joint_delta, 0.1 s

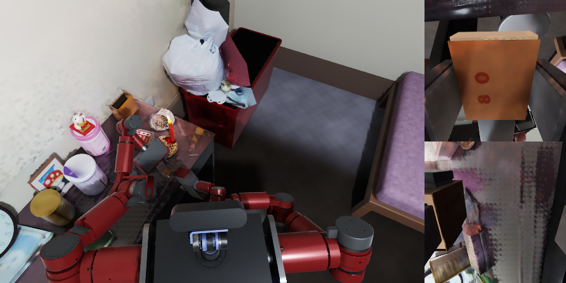R joints 146 -113 7 74 18 -59 -43, 382 132 96, 48 63 -61, -38 -48 -79, 78. L joints -146 -115 78 -55 -20 126 -80, 421 181 114, -42 -53 -74, 78 -62 0, 42. Camera -131 -9 1182, 55 -2 -84, -7 -100 -2

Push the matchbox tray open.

R502487492460504527498499 L500500500500500500500498
